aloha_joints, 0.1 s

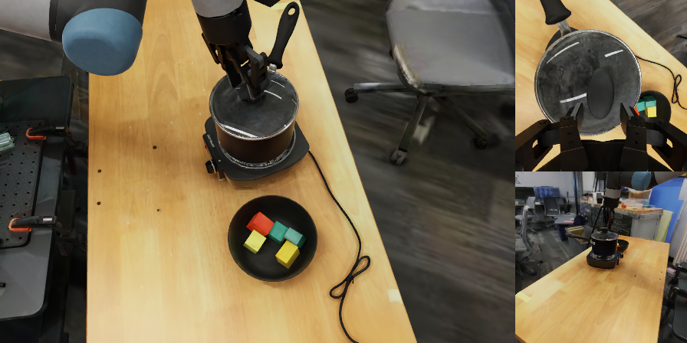R joints -185 -74 96 -123 -99 -45, 632 48 253, 18 -16 -97, 61 -75 24, 44. Camera 621 -402 795, 3 45 -89, 100 -8 0
[-3.220, -1.293, 1.667, -2.139, -1.719, -0.780, 0.51]

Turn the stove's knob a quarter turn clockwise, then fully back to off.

[-3.175, -1.410, 1.852, -2.395, -1.867, -0.756, 0.51]
